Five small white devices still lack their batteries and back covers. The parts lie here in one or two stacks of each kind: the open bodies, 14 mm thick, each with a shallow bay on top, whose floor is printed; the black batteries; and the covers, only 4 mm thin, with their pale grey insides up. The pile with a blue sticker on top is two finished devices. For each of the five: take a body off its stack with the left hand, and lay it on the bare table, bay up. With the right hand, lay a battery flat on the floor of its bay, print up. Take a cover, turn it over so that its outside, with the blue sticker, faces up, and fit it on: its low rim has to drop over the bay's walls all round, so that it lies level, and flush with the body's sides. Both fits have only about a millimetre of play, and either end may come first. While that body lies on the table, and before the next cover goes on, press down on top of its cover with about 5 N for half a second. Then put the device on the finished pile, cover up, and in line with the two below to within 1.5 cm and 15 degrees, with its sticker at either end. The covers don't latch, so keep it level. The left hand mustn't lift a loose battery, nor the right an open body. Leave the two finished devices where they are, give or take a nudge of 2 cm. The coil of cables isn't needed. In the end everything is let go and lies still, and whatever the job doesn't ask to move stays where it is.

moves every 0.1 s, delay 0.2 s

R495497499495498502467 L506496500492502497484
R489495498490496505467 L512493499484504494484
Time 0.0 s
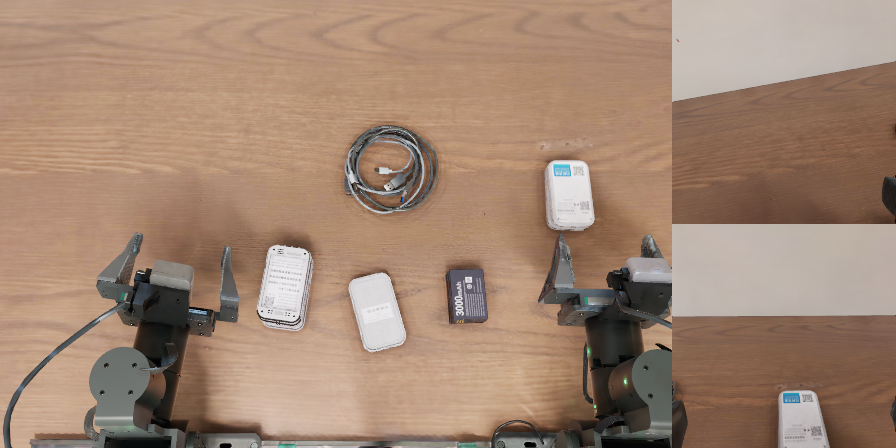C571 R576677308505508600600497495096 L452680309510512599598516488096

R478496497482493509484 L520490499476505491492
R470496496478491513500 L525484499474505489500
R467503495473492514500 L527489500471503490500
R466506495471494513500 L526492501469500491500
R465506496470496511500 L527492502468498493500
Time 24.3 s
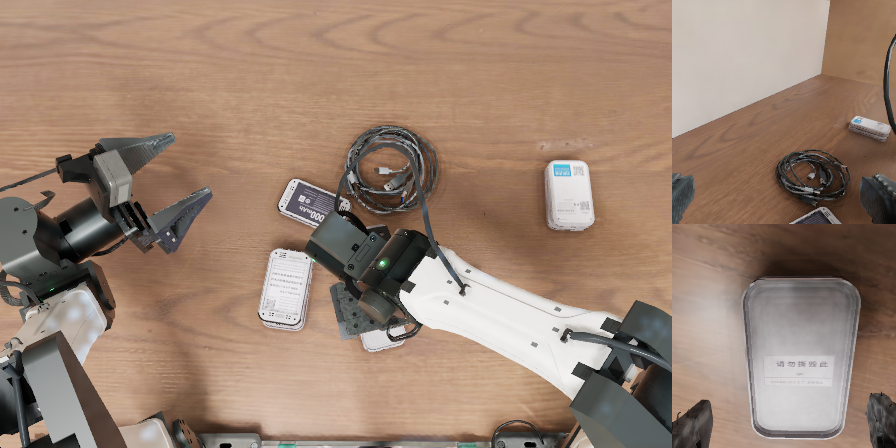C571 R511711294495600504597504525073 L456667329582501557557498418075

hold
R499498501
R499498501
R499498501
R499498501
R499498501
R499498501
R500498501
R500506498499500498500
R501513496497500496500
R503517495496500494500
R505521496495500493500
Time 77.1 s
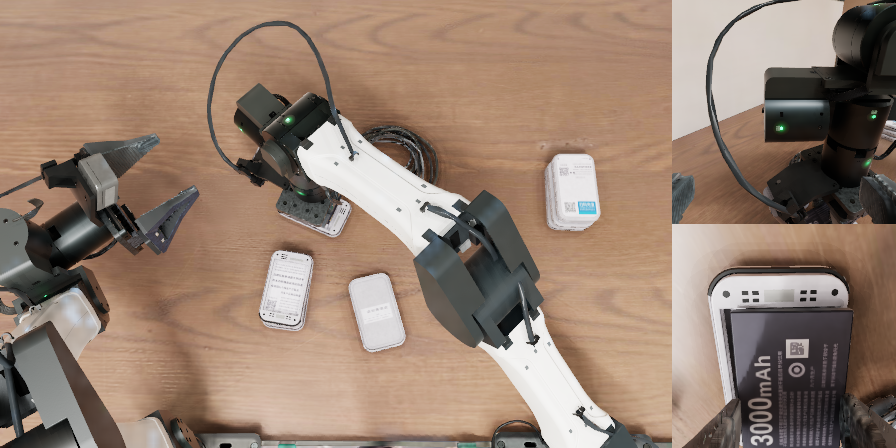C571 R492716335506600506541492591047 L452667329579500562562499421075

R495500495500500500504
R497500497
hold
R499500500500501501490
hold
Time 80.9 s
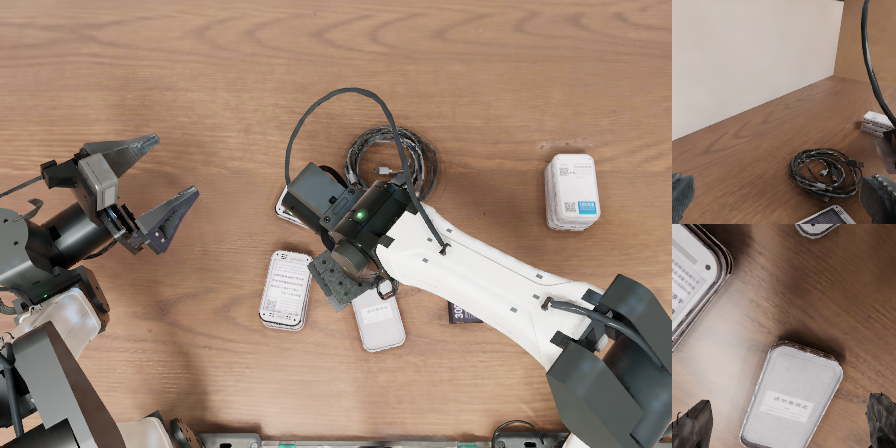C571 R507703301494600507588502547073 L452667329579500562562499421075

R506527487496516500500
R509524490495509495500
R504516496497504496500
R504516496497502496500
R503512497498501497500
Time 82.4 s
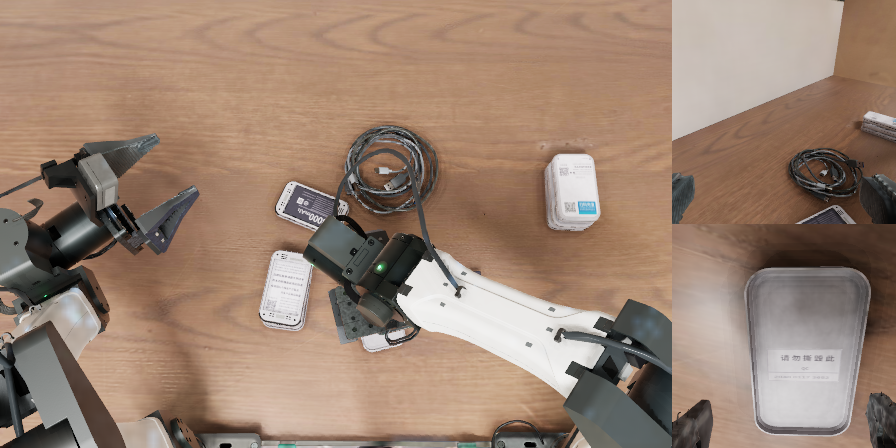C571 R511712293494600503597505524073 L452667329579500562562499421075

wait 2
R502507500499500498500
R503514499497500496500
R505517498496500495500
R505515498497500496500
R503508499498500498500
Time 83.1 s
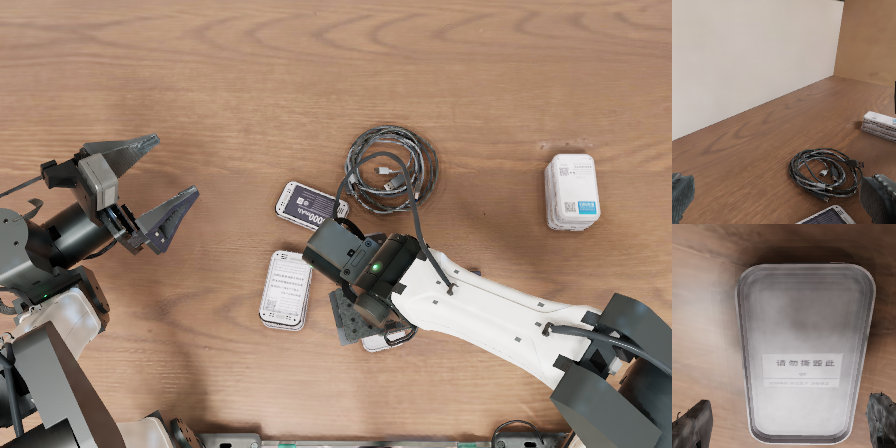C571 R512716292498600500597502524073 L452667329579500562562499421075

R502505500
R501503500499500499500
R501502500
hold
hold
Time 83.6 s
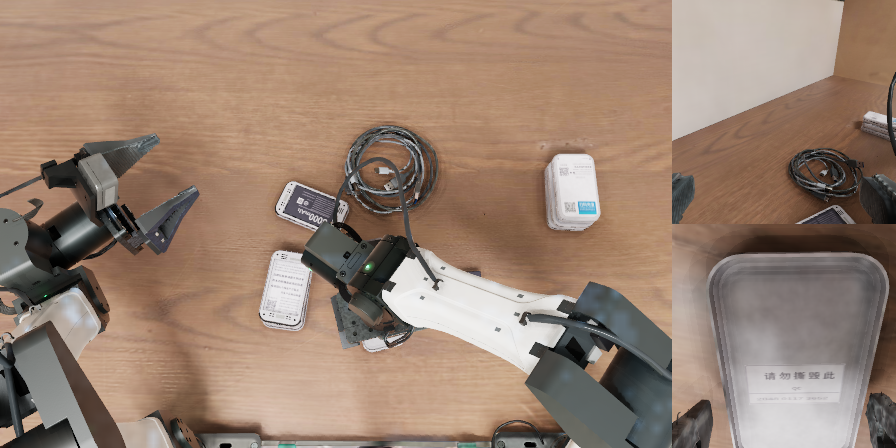C571 R512719292501600498597500524073 L452667329579500562562499421075

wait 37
R500500500
R500501500
hold
hold
hold
hold
hold
hold
R500498501
R499496501501500501500
R498496501
R499496501
R499497501
R499498501
R500498500500500500500
R500499500
hold
hold
hold
hold
R499497501
R498495501501500501500
R498496502
R500497501
R500498500
R500499500
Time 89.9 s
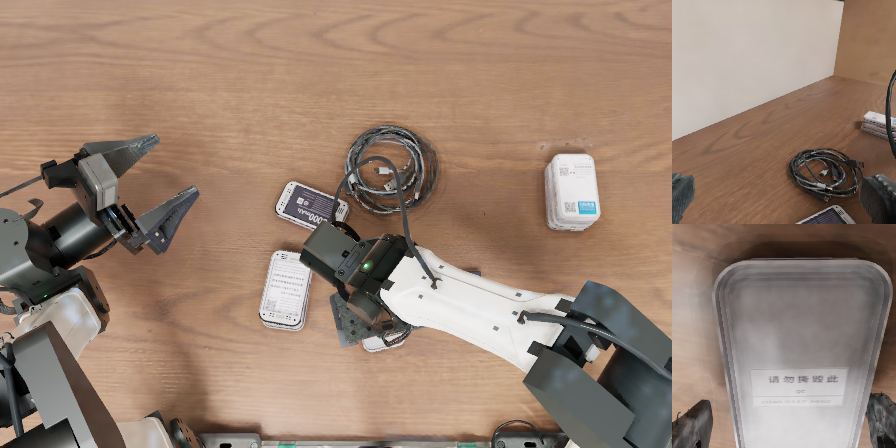C571 R512719292500600499597500524073 L452667329579500562562499421075

hold
R502500499500500499500
R502500499
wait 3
R501500500500501500480
R501500500500501500480
R501500500500500500490
R501500500500500500495
R501500500500500500495
R501500500500500500495
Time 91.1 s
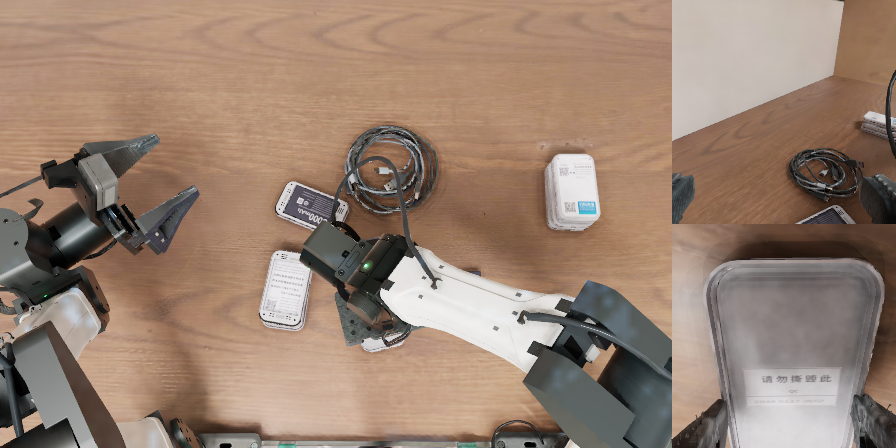C571 R512719292500600499597500524059 L452667329579500562562499421075

R498493501502500502505
R496486502503500504500
R495477504505500507500
R492469506507500510500
R510469507506500508500
R529474506503500504500
R542483505
R543490504
R527495501
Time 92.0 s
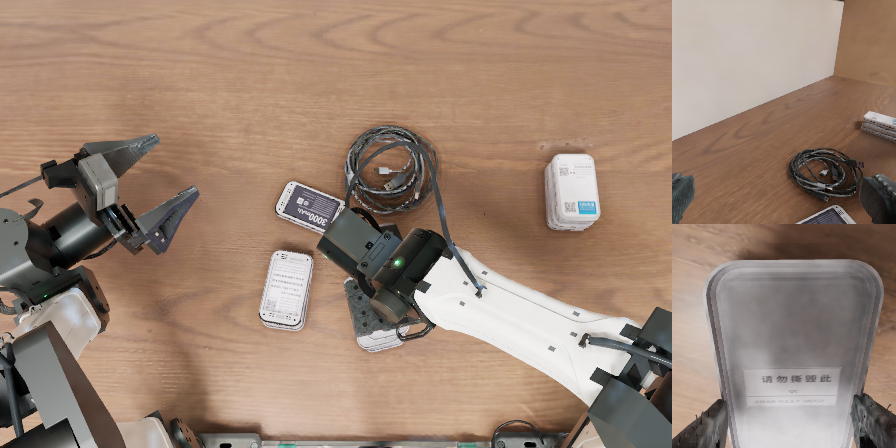C571 R517709295493600505597506522059 L452667329579500562562499421075

R513498498500497501500
R504499496500497501500
R503499496
R502498497
R502498497
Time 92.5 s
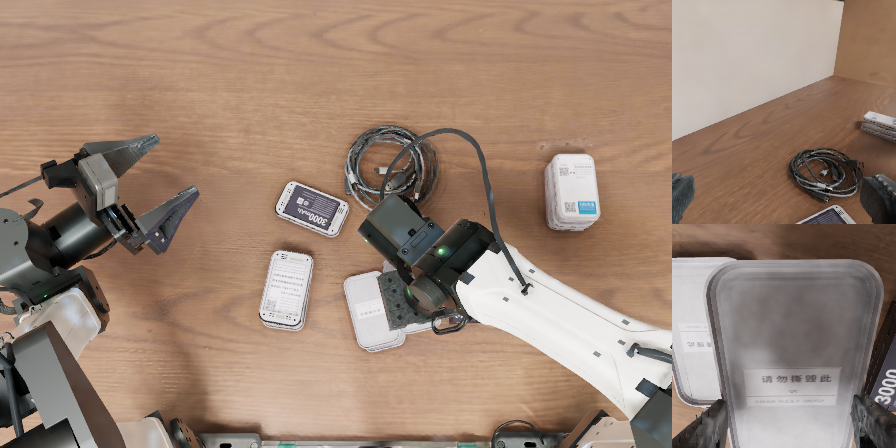C571 R524708296494600505597505524059 L452667329579500562562499421075

R501498498
hold
hold
hold
hold
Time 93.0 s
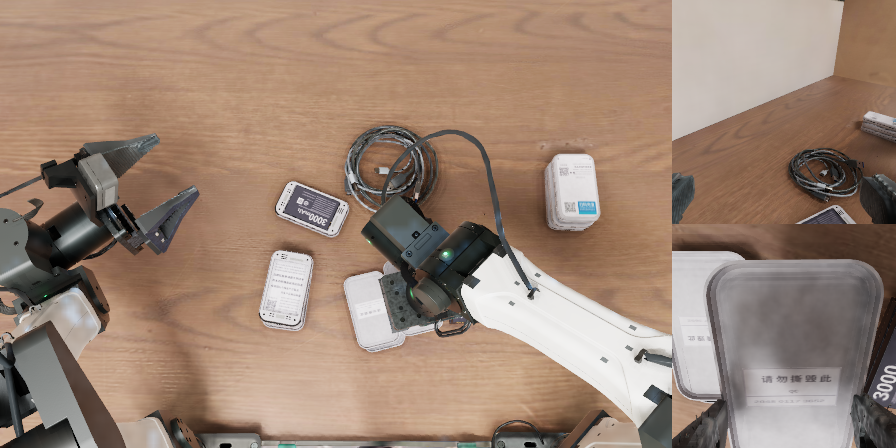C571 R524707295493600505597506525059 L452667329579500562562499421075

hold
R500494503501500511500
R499488505502499522500
R497480507505496532500
R493477505507492537500
R491477502509487538500
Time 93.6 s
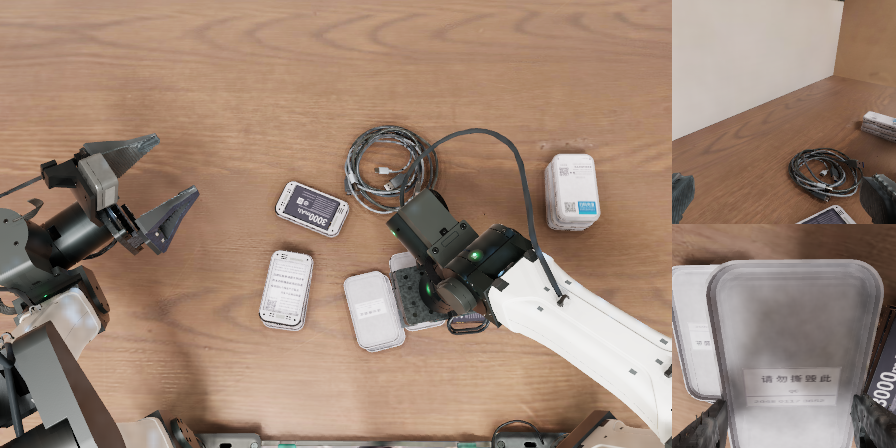C571 R526704298474596510595523523059 L452667329579500562562499421075

R489477499511484538500
R488476498515482536500
R488474497517480535500
R489473496520478533500
R490473496523477531500
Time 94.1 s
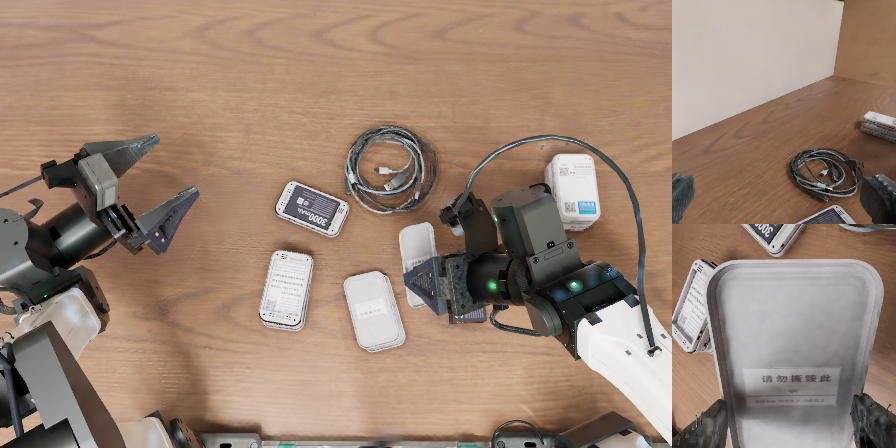C571 R525696304431568525571557542057 L452667329579500562562499421075

R490473494526477528514 L516500494500506500500
R491474493527477526500 L532500487500512500500
R493479492526476521493 L552499479500520501500
R495484492524476518486 L563497473500525500500
R496484493526477514493 L570495469502528501500
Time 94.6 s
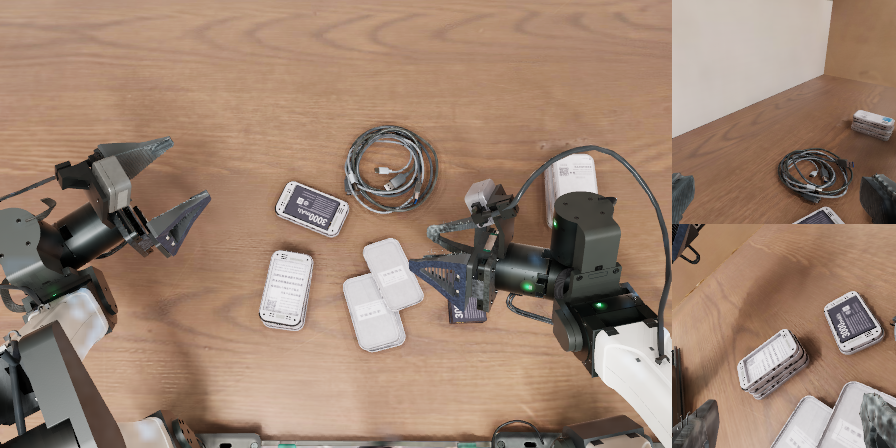C571 R523683308407526527536548580061 L460669327584500554554497416075

R497486493526477512500 L570497468500528500500
R495489493524479508500 L569497468499528500500
R492494495518482504500 L567496468500527500500
R484495498509487502500 L560496475500522500500
R477492502506491501500 L554495484501516500500
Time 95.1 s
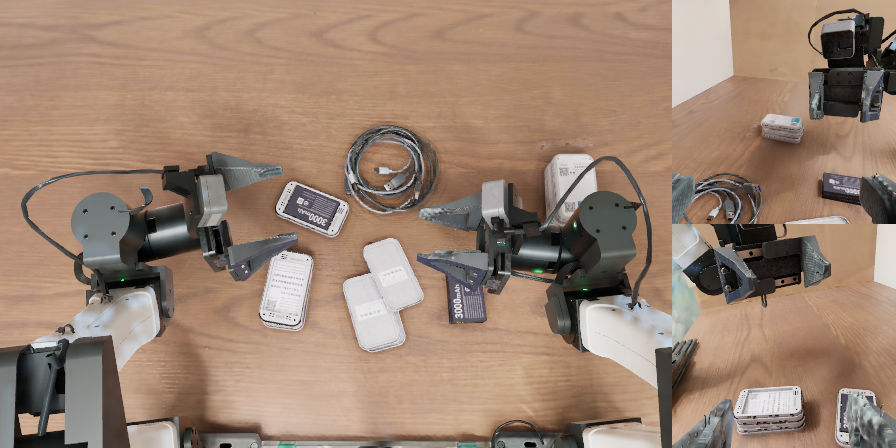C571 R522675308400502508508507599054 L491668313599500515515499401075

R481496502501494500500 L542494497502508500500
R489499504 L534493504504502500500
R494501506 L519493508505499500500
R495500506 L510492509505498499500
R495500506 L504492509505498499500
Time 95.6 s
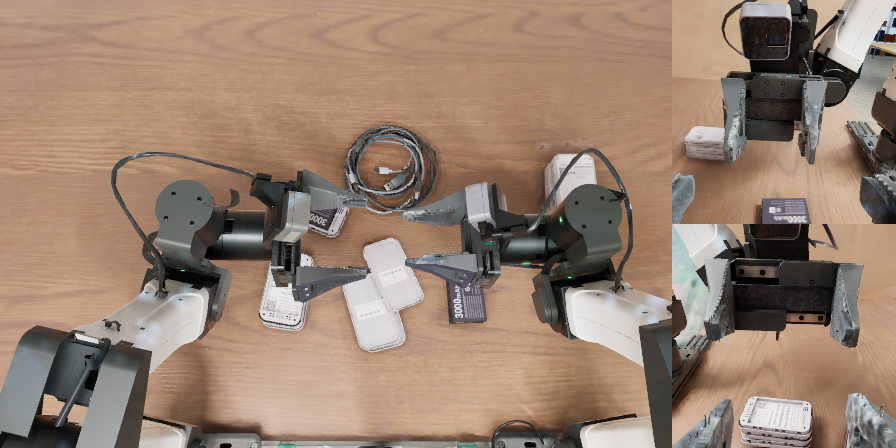C571 R518673308400501500500502600054 L508669307600501498498495400075

R495500506 L503493507504499499500
R496501505 L503492506504499499500
R498502504 L503492505504500499500
R499501503 L502493504503500500500
R499501502 L501496502
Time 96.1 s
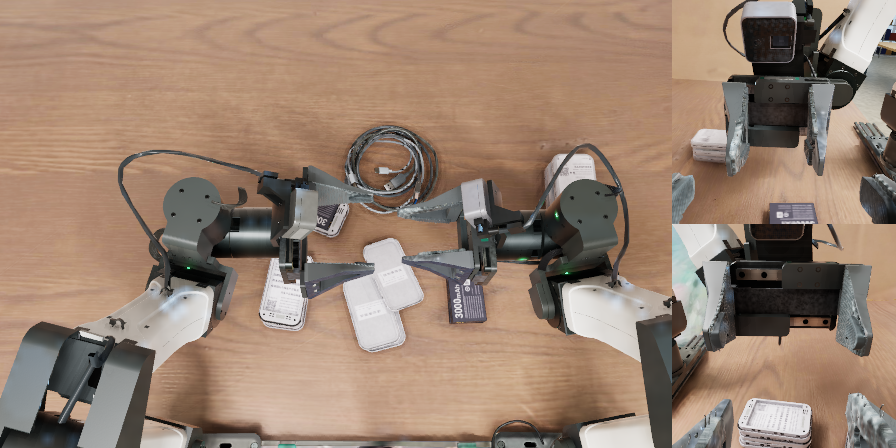C571 R517673308400501499499502600054 L509668309600501500500497400075

hold
L500498499
L500498499
L500498499
L500498499
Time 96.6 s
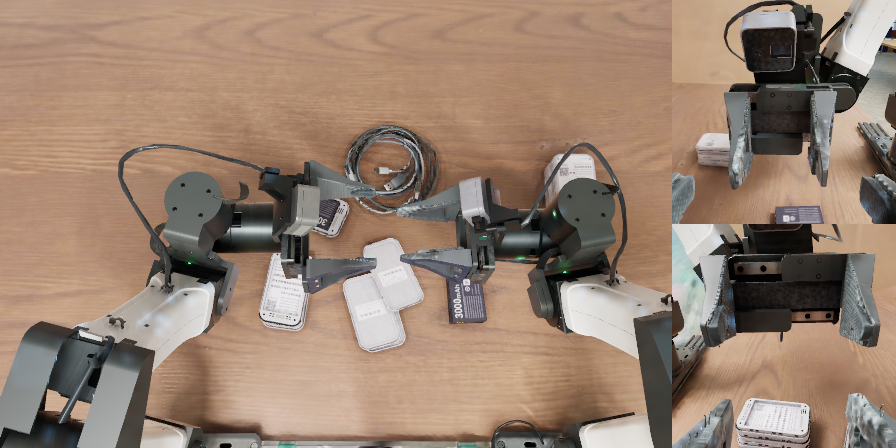C571 R516673309400501500500502600054 L509668309600501500500498400075

L500498499
L500498500
hold
hold
hold
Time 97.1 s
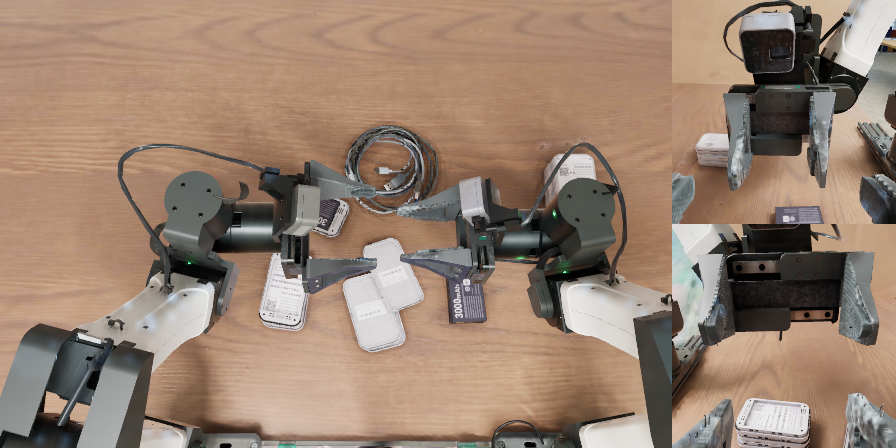C571 R516673309400501500500502600054 L509668309600501500500499400075

hold
L490500508500496500500
L479500516500491500500
R500504500492504498520 L470500524500487500500
R500509501483509496520 L464501527500485500500
R500511501478514493510 L468502524499487500500
R500511499477516490500 L473502520499489500500
R500515500476518486500 L484502512499493500500
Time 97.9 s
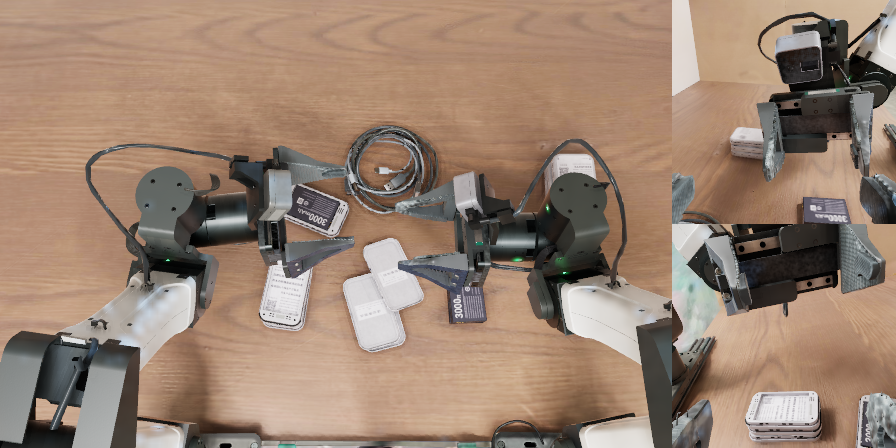C571 R516677310400507505507523597074 L499667317599501515515500401075

R501516502477518484500 L491502507499496500500
R501513506481518481500 L494502504
R502509510483518478500 L495502504
R502509511484517475500 L495502504
R503509512485517474500 L495502504
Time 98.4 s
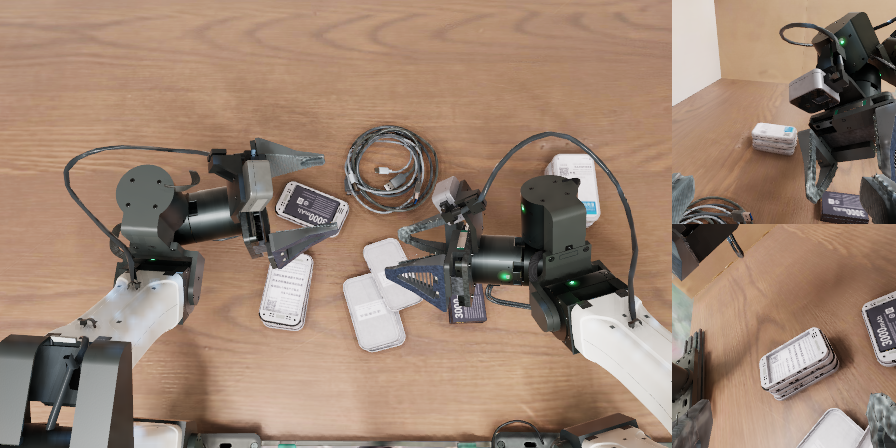C571 R515687306409538515536557574074 L496667319598501519519499402075

R503511512487516471500 L496502503
R504514512487515469500 L498502502
R505519512488514466500 L499502501
R506520511489513465500 L499502501
R506522511492511465500 L499502501
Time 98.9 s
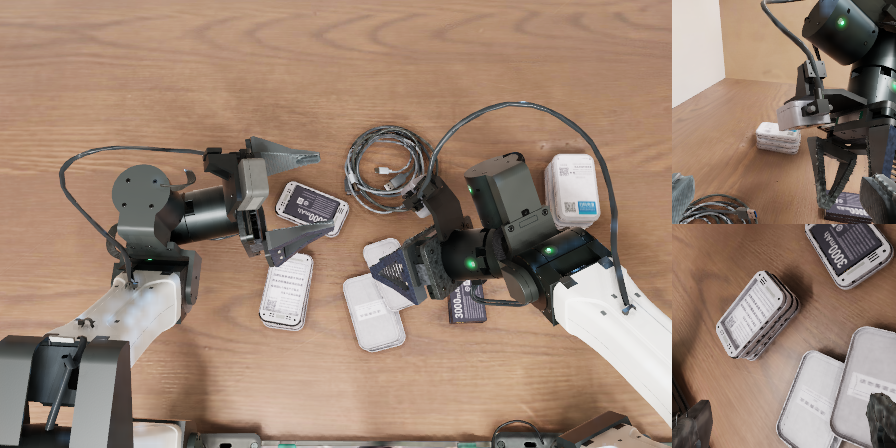C571 R515693306436576510568551552074 L495667320598501520520499402075

R507523511494510466500 L500502501
R507528511498508474500 L500502500
R507531510500507482500 L500502500
R508528505499505488500
R506523503498504492500
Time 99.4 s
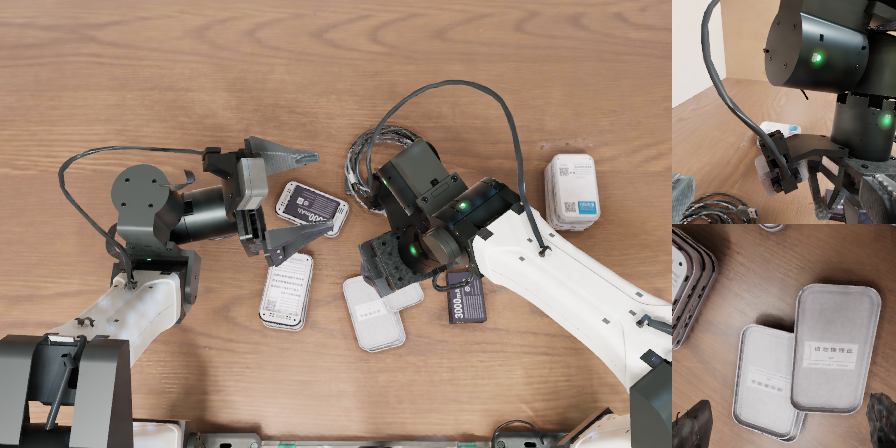C571 R516704307472596503587524543074 L495667320598501521521499402075

R505515501498503495500
R503510500498502498500
R501505500
R501503500
R500502500
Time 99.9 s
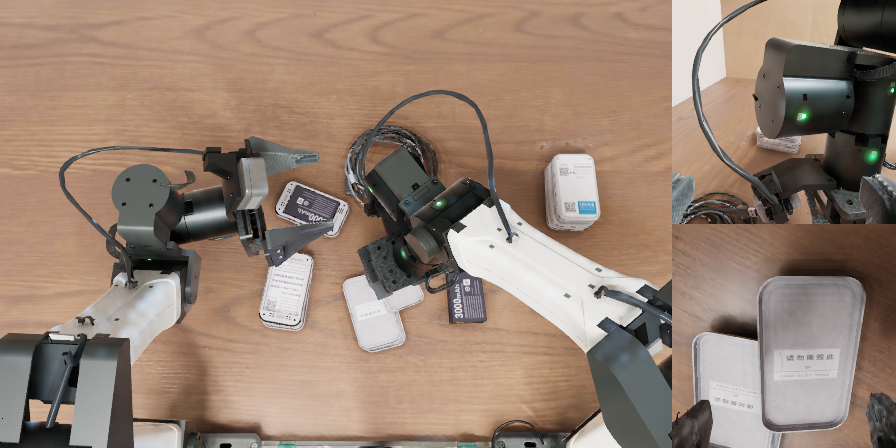C571 R517711307480598501590519540074 L495667320598501521521499402075

R500502500
R500502500
R500502500
R501502500
R501502499
R502502499
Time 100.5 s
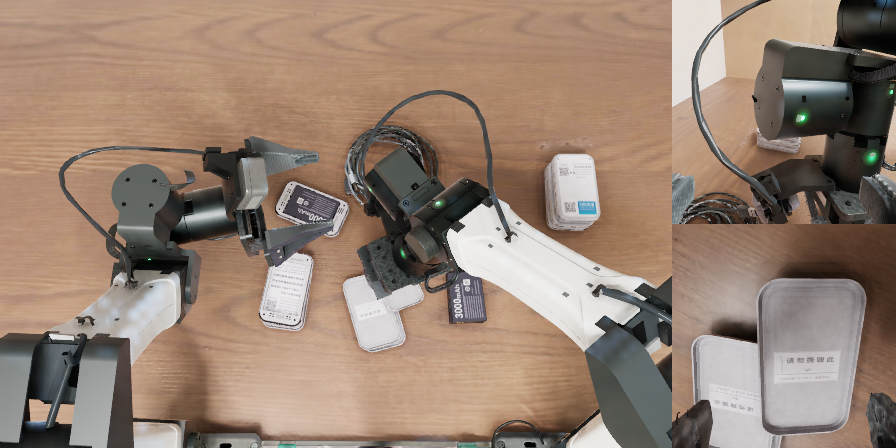C571 R517711308479598501590519540074 L495667320598501521521499402075

R502502499
R502502499
R502502499
R502502498
R501509497497500499500
R501516497494499499500
R502519496493499499500
R502517496494500499500
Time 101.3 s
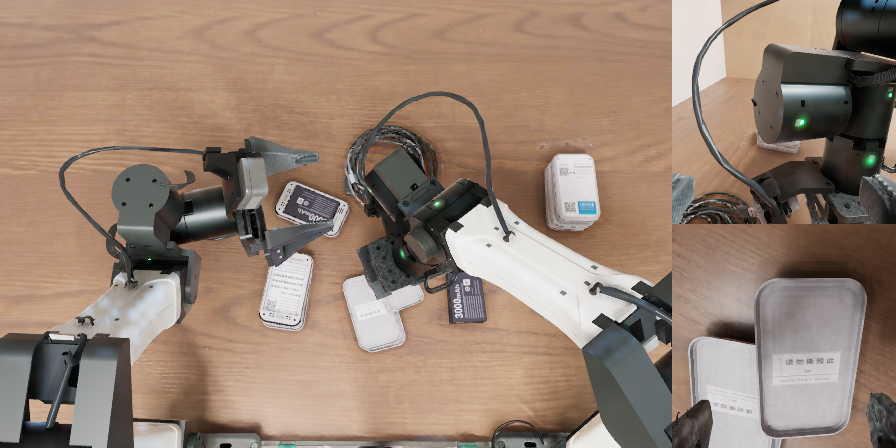C571 R517713307481598499590518539074 L495667320598501521521499402075

R501511497495499500500
R501510496496499500500
R500508497496499500500
R500505497497499500500
R500503498
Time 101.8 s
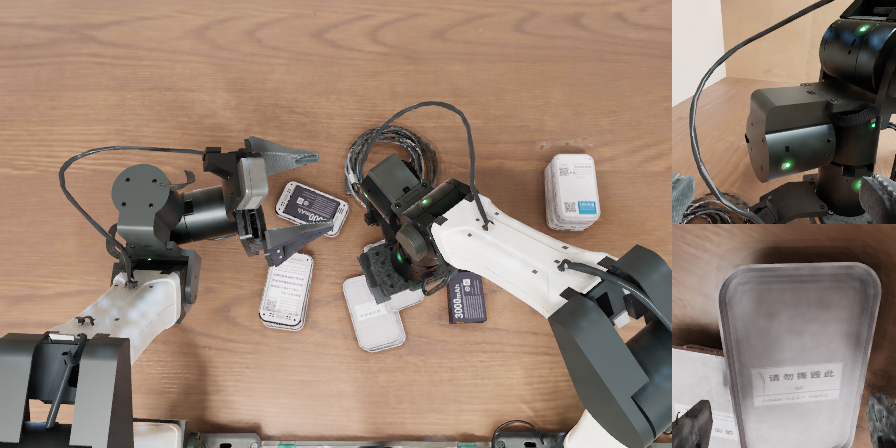C571 R518719306484599493591517538074 L495667320598501521521499402075

R499501499
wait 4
R499501499498499501492
R500501499498499501492
R499501499499499501484
R499501499499499501488
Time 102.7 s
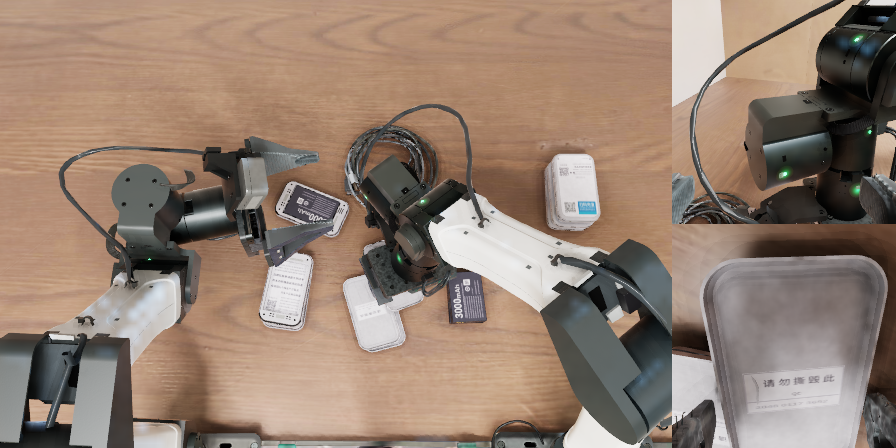C571 R519720306484598491591518538066 L495667320598501521521499402075

R499500499499500500494
R499500499499500500495
R499500499499500500495
R499500499499500500495
R498496501501500501505
R497491502502500502500
R496486504504500503500
R495481505505500504500
R490481497506502500500
R486481490508504495500
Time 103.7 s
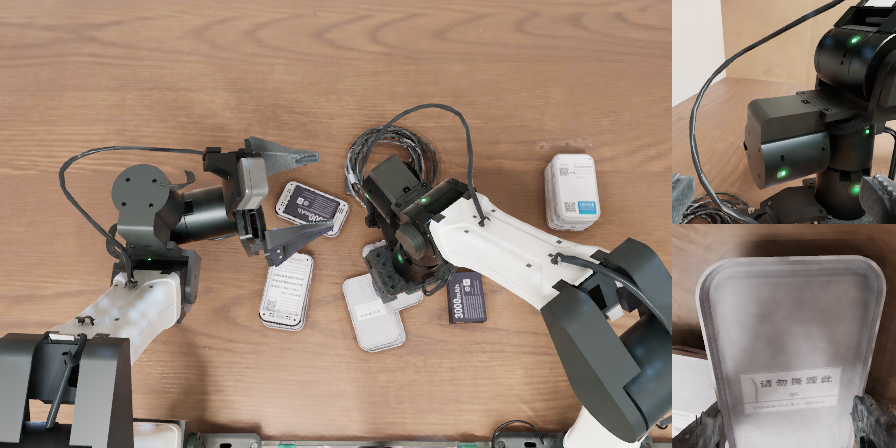C571 R519720305484598491591519538059 L495667320598501521521499402075

R484481486510507490500
R490482495510508492500
R496483506510508496500
R500484512509507499500
R500484512509505500500
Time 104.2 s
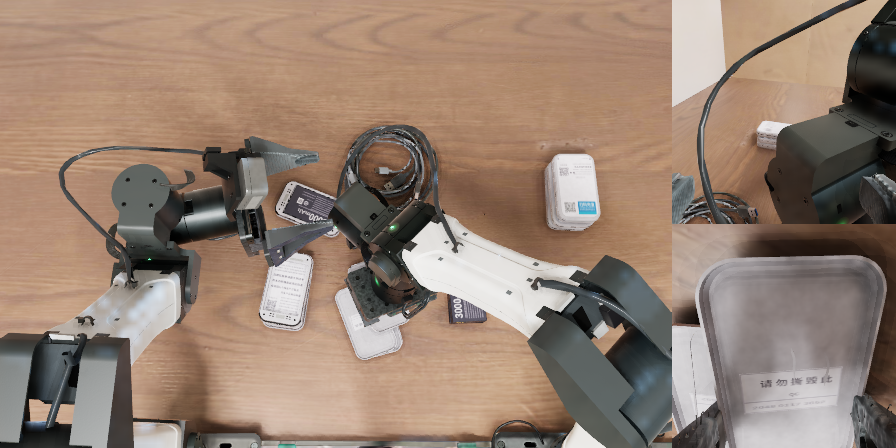C571 R514720298491599492592511537059 L495667320598501521521499402075

R500484512508503500500
R500483511508503500500
R499486510507502501500
R499490507505501501500
R500496503
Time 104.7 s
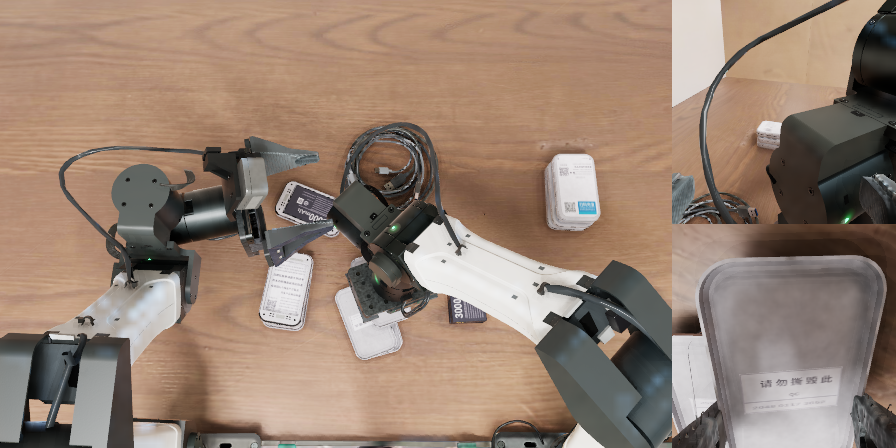C571 R514717301491600497594509534059 L495667320598501521521499402075

hold
hold
hold
hold
L485500507500494500500
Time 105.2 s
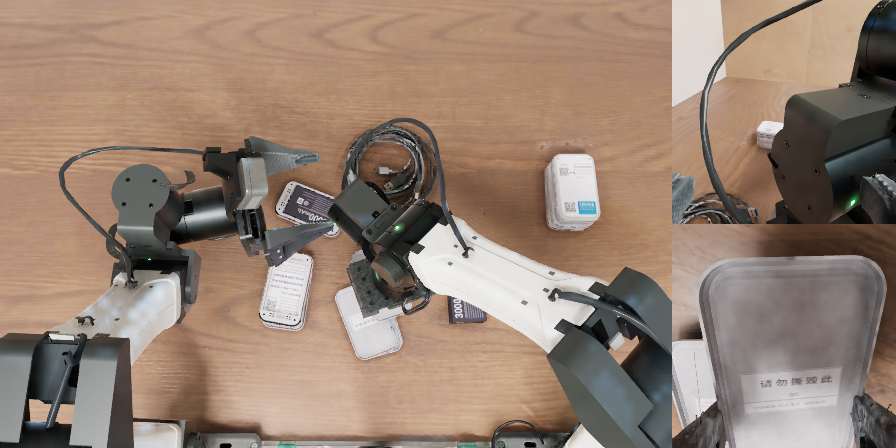C571 R514716301492600500594508534059 L495667320598501521521499402075

L470500515500489500500
L458500520500485500500
L455499520500484500500
L462499516500486500500
L469499513500489500500
R495500495500500499500 L483499507500494500500
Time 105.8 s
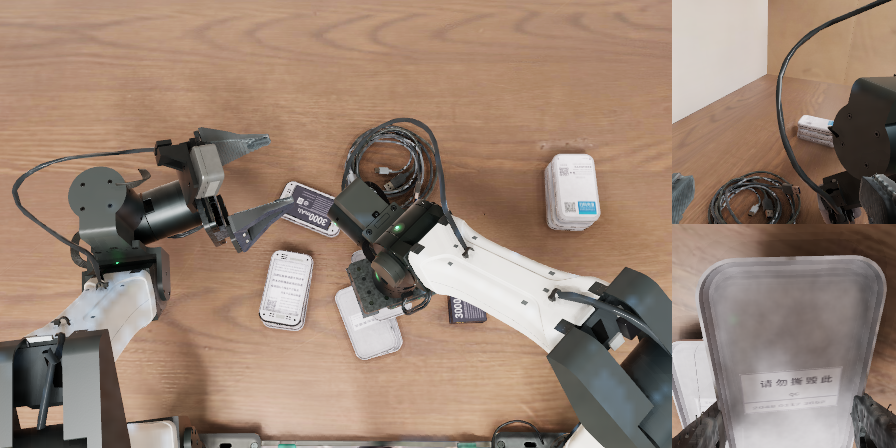C571 R514716301492600500594508534059 L479668328591501541541498409075

R491499491500500498500 L493499504
R488500488501501497500 L499499502
R489502487501502496500
R496507491500502495500
R502512495498502494500
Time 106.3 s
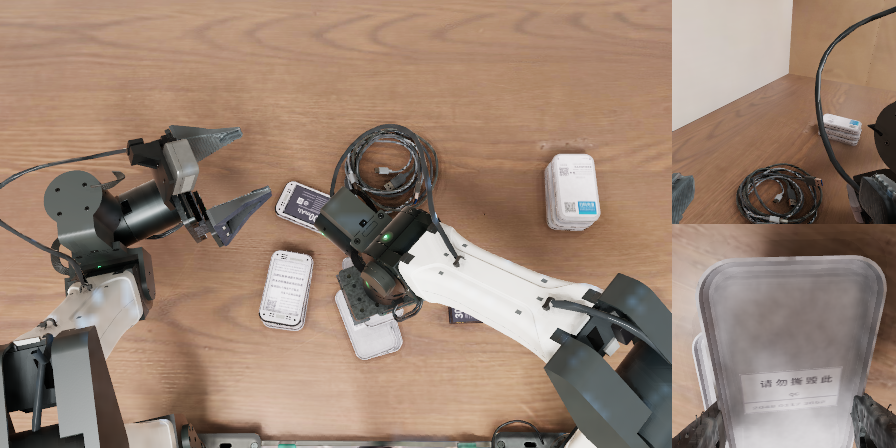C571 R510714298492600500593507535059 L475668330589501545545498411075

R505515497497502494500
R506518497497501494500
R506518497497501494500
R506517497497501494500
R506516496497501494500
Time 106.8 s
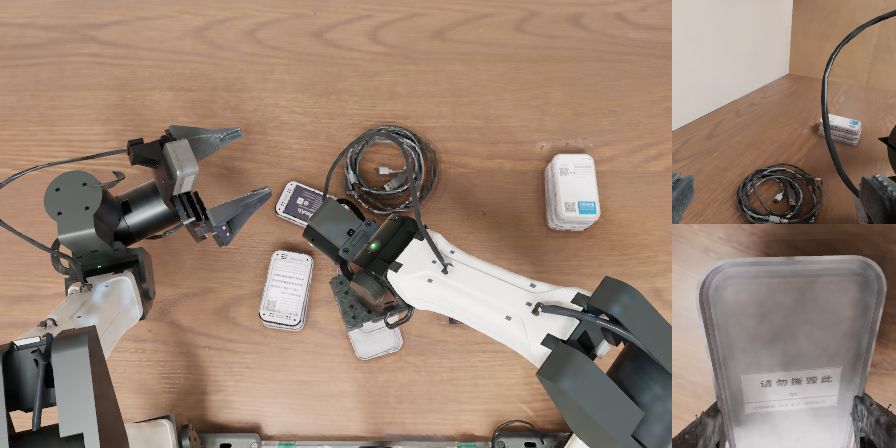C571 R510715297495600500594505534059 L475668330589501545545498411075

R505515497498500495500
R504513497498500496514 L500498501
R505512497498500495509 L500498501
R505512497498500495500
R504512497498500496500
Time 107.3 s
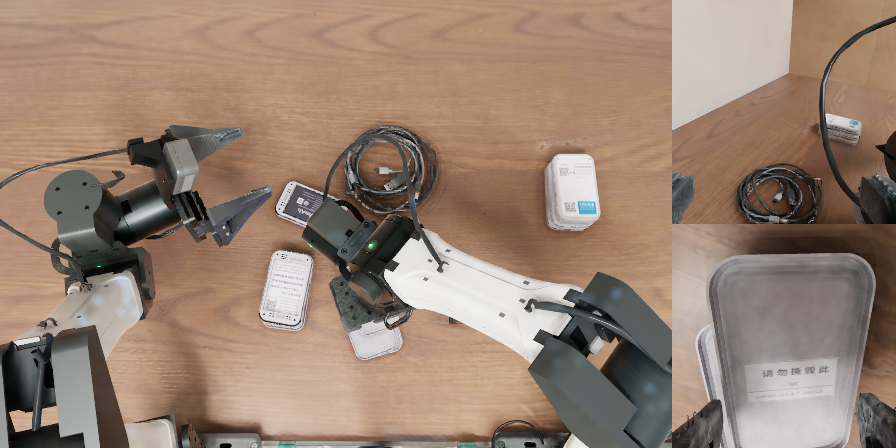C571 R510716297496600499594504534070 L475668330589501545545498411075

R504510498498500497500
R503506498
R502504499
R502502499
R502502499
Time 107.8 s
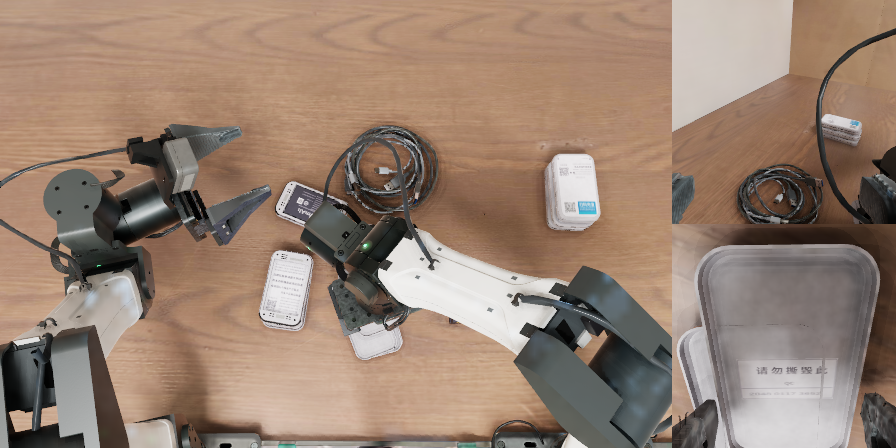C571 R511719296499600497594502534068 L474667330589501545545498411075

R502501499
R502501499
R502501499
hold
R502501499
R502501499
hold
R501501499
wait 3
R500500500500500500486
R500500500500500500486
R500500500500500500493
R500500500500500500495
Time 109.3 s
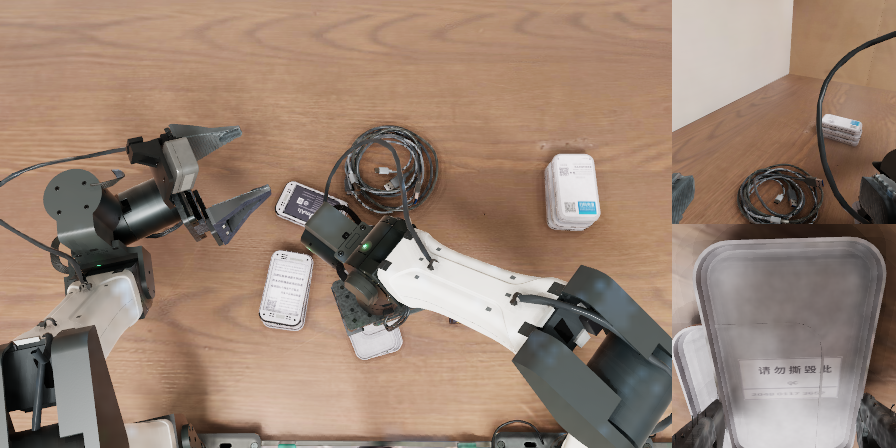C571 R511719296499600497594502534059 L474667330589501545545498411075

R500500500500500500495
R500500500500500500495
R498493501502500502505
R496486503504500504500
R495477505506500506500
R493469506507500508500
R494460508507501517500
R497457508505501523500
R501459508504499533500
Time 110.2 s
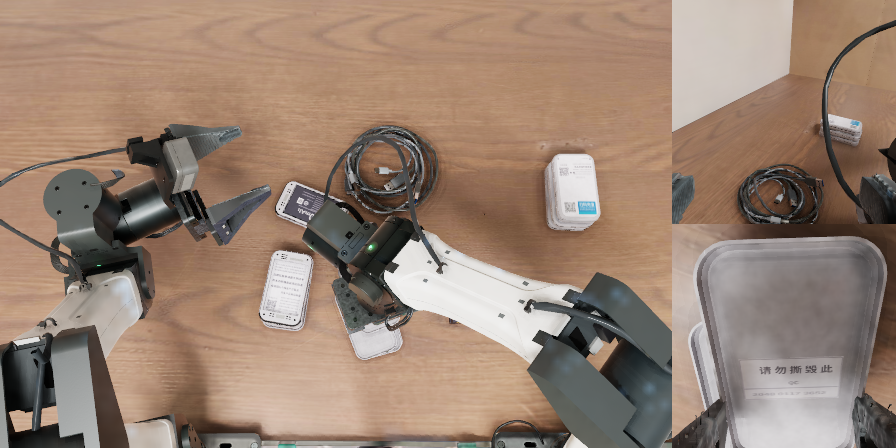C571 R510714297494600501594505534059 L474667330589501545545498411075

R500462508505496540500
R501465503507491542500
R500465499509487543500
R499463497513483542500
R499462496516481541500
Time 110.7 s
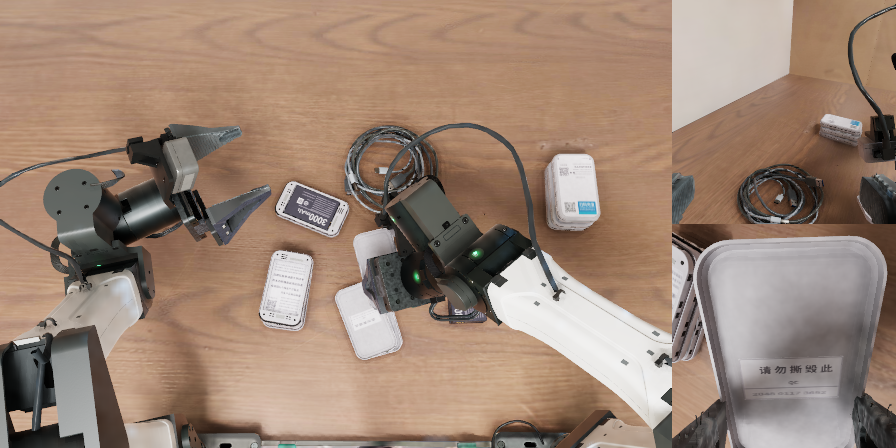C571 R515703303450586513584543533059 L474667330589501545545498411075

R498461495521479538500
R499460494525478536500
R500460492528477533500
R502461491530477530500
R504462490533476526500 L511500492500505500500
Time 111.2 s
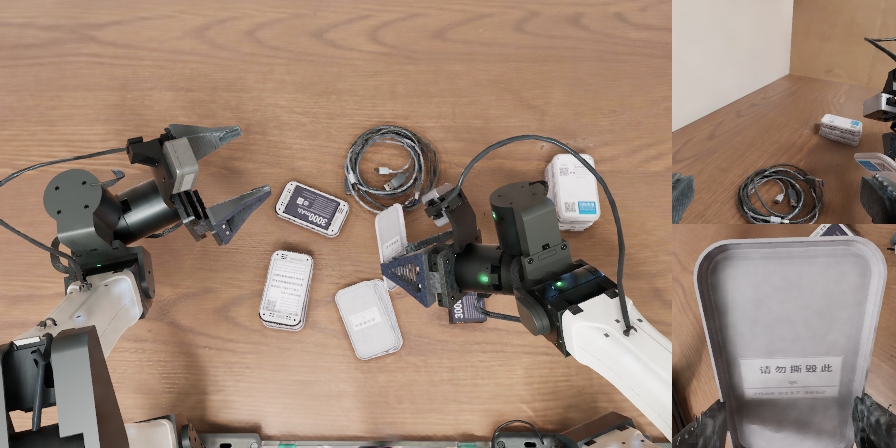C571 R517693308415547524551561561059 L474667330589501545545498411075

R505468489533476522500 L522500483500511500500
R506473488533476517500 L538500470500519500500
R508475488532477514500 L550500459500525500500
R505478489531478509500 L556500452500528500500
R502483489527480505500 L555502449500529500500
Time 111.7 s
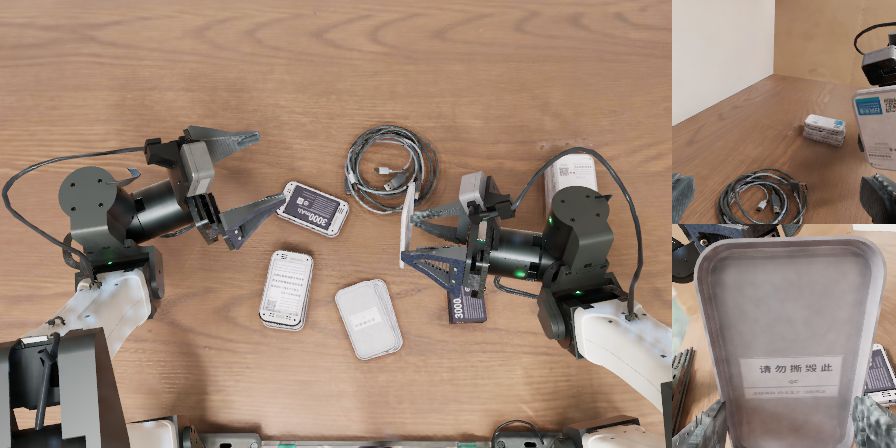C571 R520679311402509518519528594059 L484667325595501532532499405075

R491484492520485503500 L550504456498524500500
R482482496516489502500 L545505464497518500500
R485487498509493501500 L536505477497511500500
R491489499508496501500 L529505488497505500500
R497492502506498501500 L516505497497500500500
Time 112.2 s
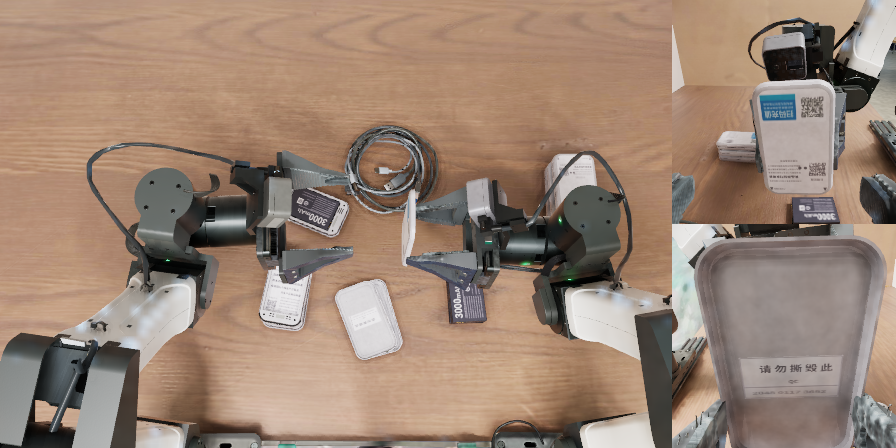C571 R517675309400502502502508600059 L505666310600500501501502400075

R497492502506498501500 L508505501497499500500
R497493502505498501500 L503504502497499500500
R498492502505498501500 L502504500
R498493502504499500500 L502503499
R499496500 L502502499
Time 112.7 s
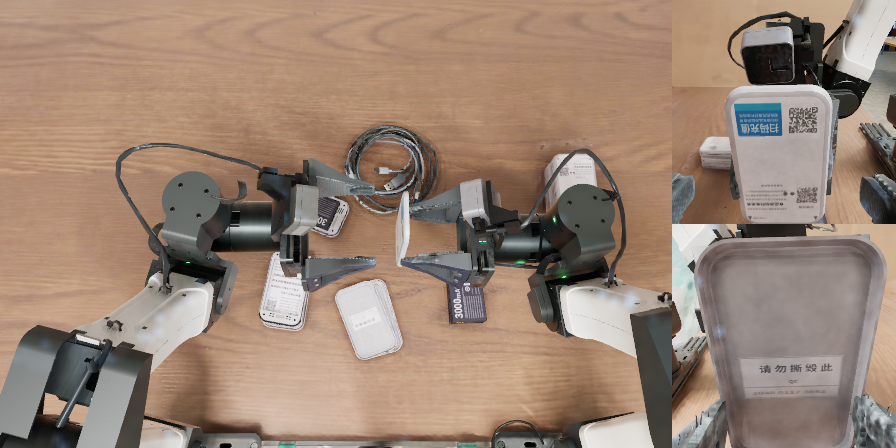C571 R517674309400501502502504600059 L509667310600501501501501400075

R499497499 L502502499
R500496498 L501501499
R500496499
R500496499
R500497499
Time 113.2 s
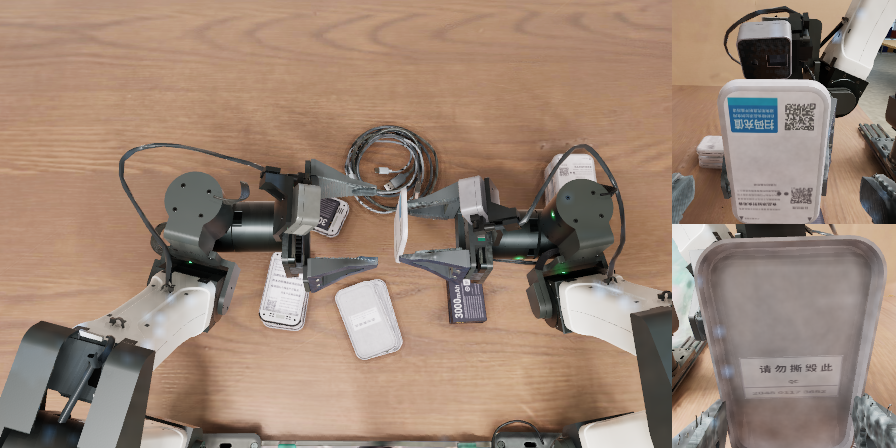C571 R516674310400501502502503600059 L509667310600500500500499400075

R500498499
hold
hold
hold
L508499500
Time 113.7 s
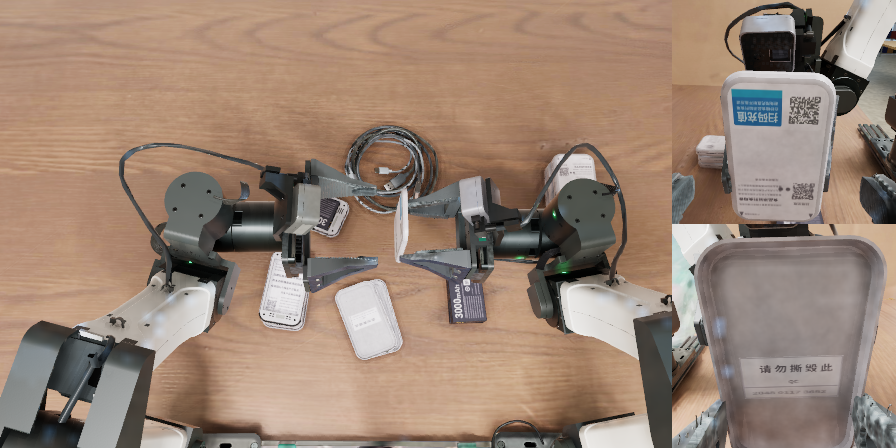C571 R516673309400501501501502600059 L509667310600500500500499400075

L516497501
L518497502
L516497505
L511498506
L508498506
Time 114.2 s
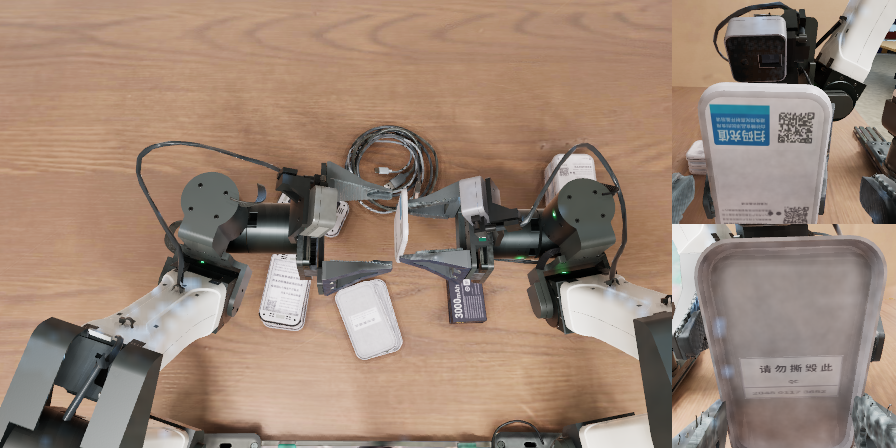C571 R516673309400501501501502600059 L515667308600500498498498400075

L504498505
L502499504
L501499504
L500499503
L500498503
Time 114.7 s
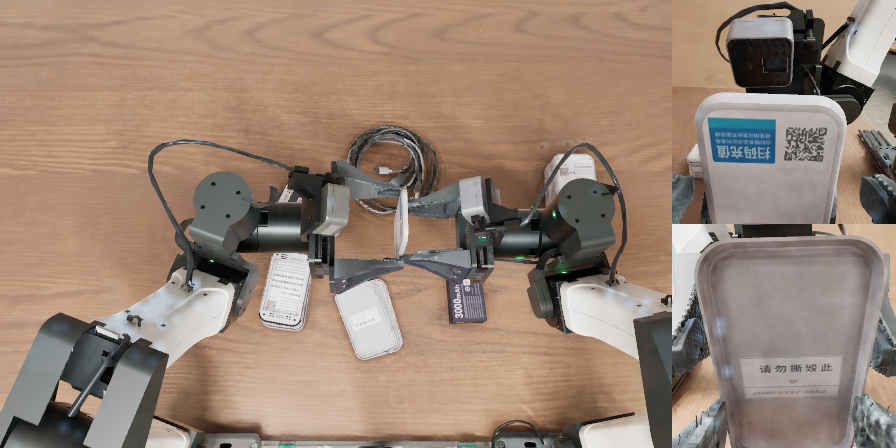C571 R516673309400501501501502600059 L516667309600500500500498400075

L500498502
L500498502
hold
hold
hold
